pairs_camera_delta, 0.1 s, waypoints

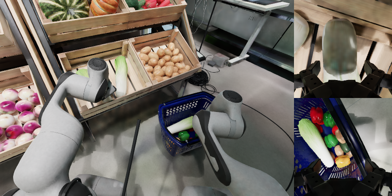R 309 175 790, -3 56 83, -12 82 -56, 85. L -280 -25 848, -26 34 91, -69 59 -42, 85. Camera 1085, 2 -68 -73

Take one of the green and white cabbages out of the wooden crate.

L: position x=-4 y=+6 z=+17 rotation rx=+0.2 ry=+0.0 rz=+0.0 grip=-4
